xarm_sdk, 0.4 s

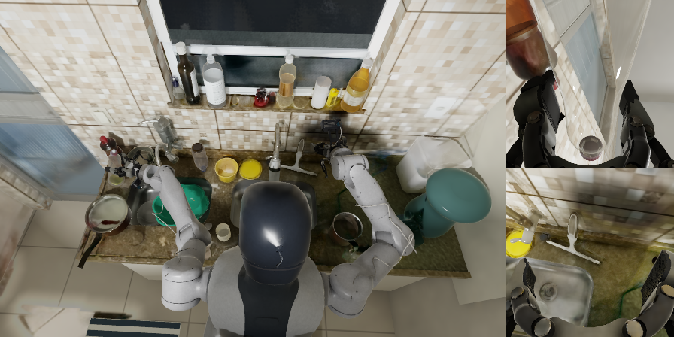R 557 -235 335, 81 13 -57, 16 -99 1, 121. L 515 682 187, 25 97 0, -94 25 23, 64. Camera -142 26 1286, 51 3 -86, 4 -100 0
right.set_servo_cartesian([556.6, -234.7, 335.5, 179.1, -55.1, 10.1])
right.set_gripper_position(850)
left.set_servo_cartesian([515.3, 682.4, 186.9, 89.3, 76.4, 164.6])
left.set_gripper_position(451)

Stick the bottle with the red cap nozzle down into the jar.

left.set_servo_cartesian([522.6, 637.5, 202.0, 68.2, 61.6, 136.3])
left.set_gripper_position(380)
